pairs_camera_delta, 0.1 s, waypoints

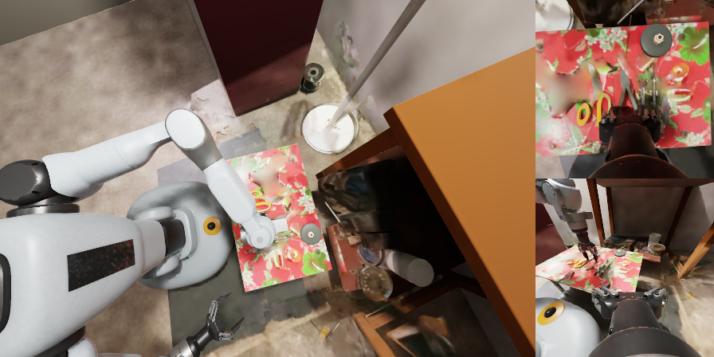R -119 501 685, 70 -31 64, 50 86 -13, 102. L -10 210 823, 4 16 99, 18 97 -16, 62. Camera 888, 0 -15 -99

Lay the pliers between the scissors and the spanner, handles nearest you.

L: position x=+2 y=+2 z=+12 rotation rx=+0.0 ry=-1.4 rz=-0.9 grip=-41
